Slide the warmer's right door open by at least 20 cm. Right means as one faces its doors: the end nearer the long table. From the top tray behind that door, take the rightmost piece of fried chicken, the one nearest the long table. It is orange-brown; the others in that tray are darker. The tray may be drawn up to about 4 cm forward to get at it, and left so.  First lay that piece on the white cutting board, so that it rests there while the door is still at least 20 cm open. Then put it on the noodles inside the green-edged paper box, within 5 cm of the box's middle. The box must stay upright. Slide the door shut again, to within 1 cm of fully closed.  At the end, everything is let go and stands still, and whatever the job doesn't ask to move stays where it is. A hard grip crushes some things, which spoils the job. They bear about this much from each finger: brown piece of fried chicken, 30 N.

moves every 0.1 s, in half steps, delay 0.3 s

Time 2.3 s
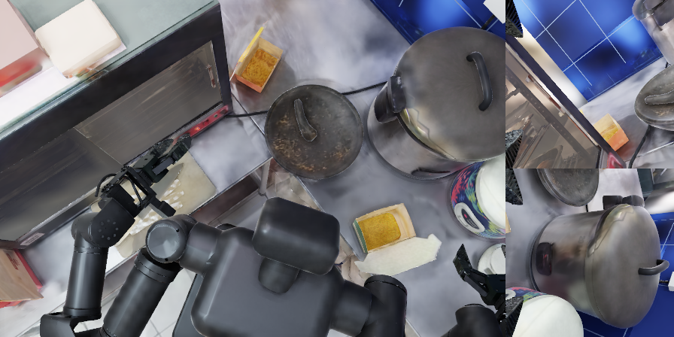C576 R640754271503556583600497498095e590768187 L453758341554528579431569523095e413731207

L547504546519506522488e455516539
L558506552511502507490e429504558
L557518547507502507483
L553516549507502505487
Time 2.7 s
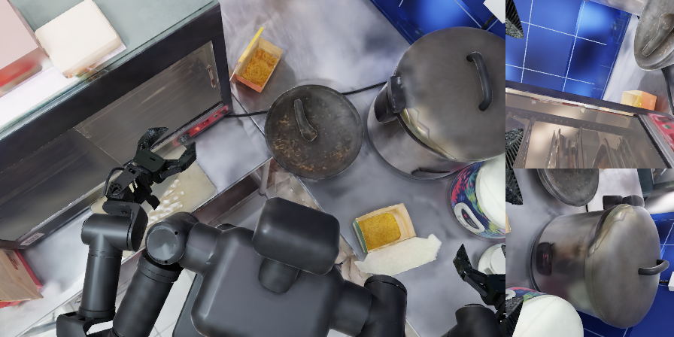C576 R640754271503556583600497498095e590768187 L455758345553527580415520549091e416737208

L554510551507502505490e451536584
L552510553509500507484e452532590
L556512551509502507487
L553512549507502505491
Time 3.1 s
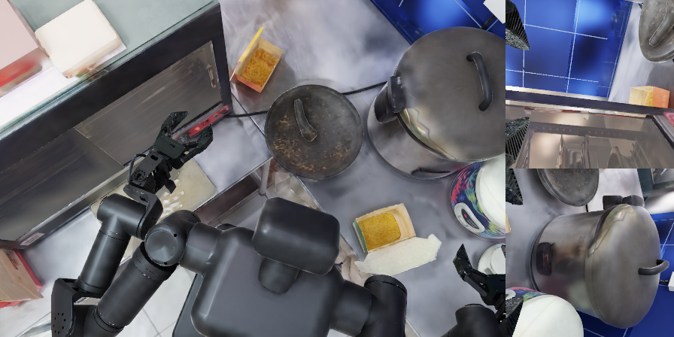C576 R640754271503556583600497498095e590768187 L465760356551526582414512549073e404742221

L532504530
L526502525505496503490
L523508531505490505491
L530506528506494503493e490516556
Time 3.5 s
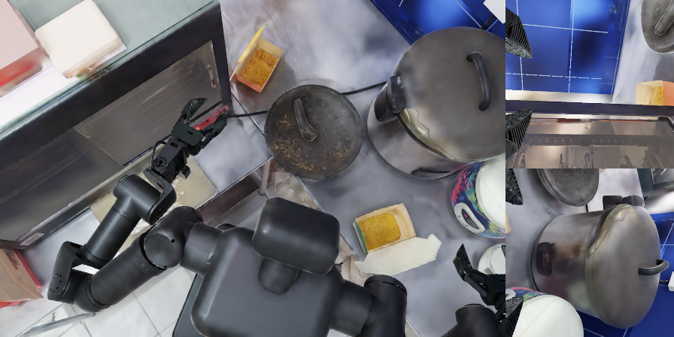C576 R640754271503556583600497498095e590768187 L474763366549524584413505549060e398749238

L521504517e489502536
L512508510502488502494
L504506514504474501495
L511502507506470499492
